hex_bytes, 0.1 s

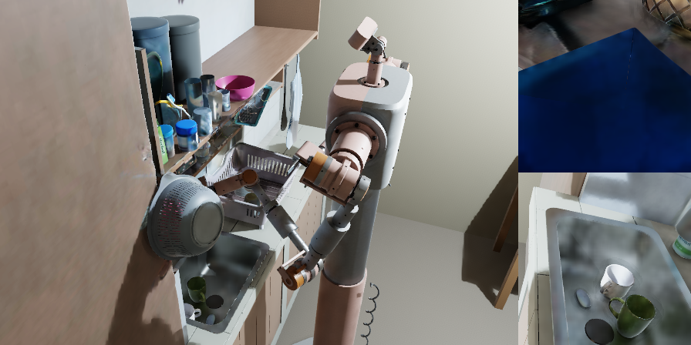R 148 994 1417, -60 23 -76, -78 -34 52, 78. L -301 890 1096, -94 26 -24, -25 -1 97, 64. Camera 1452, 0 56 83, 100 0 0

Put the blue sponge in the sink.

8008008008008008000056D88517807957E081D8E3
